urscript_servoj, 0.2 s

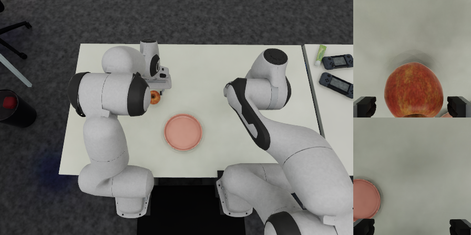R joints 0 -39 1 -158 1 119 44, 327 -245 301, -2 0 -100, 1 -100 0, 78. L joints -5 27 -4 -122 -3 120 37, 456 162 70, -49 1 -87, 0 -100 -1, 78. Camera -39 51 1126, 32 -1 -95, -1 -100 1
servoj([-0.0030, -0.6746, 0.0175, -2.7643, 0.0180, 2.0745, 0.7737]) # right
rq_move(0) # right
servoj([-0.0858, 0.4635, -0.0775, -2.1259, -0.0469, 2.0876, 0.6494]) # left
rq_move(0) # left

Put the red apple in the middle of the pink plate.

servoj([-0.0883, 0.4865, -0.0794, -2.1425, -0.0474, 2.1418, 0.6510]) # left
